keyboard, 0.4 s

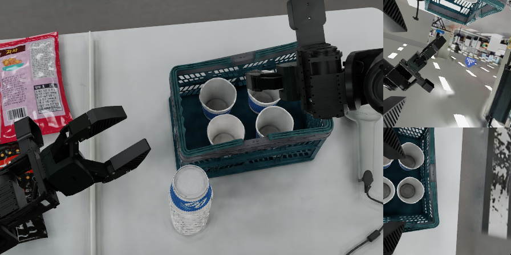R 165 923 451, -9 85 51, 98 0 18, 95. L -75 852 322, 87 -17 46, -29 -94 20, 98. Camera 1170, 0 94 35, 100 0 0

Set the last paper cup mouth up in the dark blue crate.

esc
